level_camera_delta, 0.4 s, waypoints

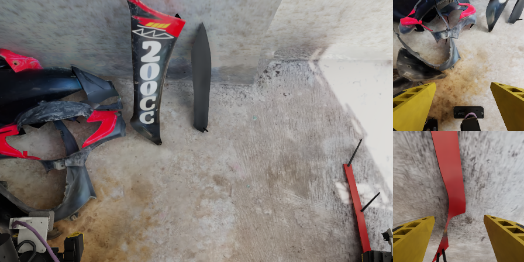R 621 944 -173, 2 100 -1, 100 -2 -8, 83. L -295 716 -74, 1 89 46, 100 -1 -1, 94. Camera 1026, 5 97 24, 100 -5 0

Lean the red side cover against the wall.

R502544499499501501499 L500500500
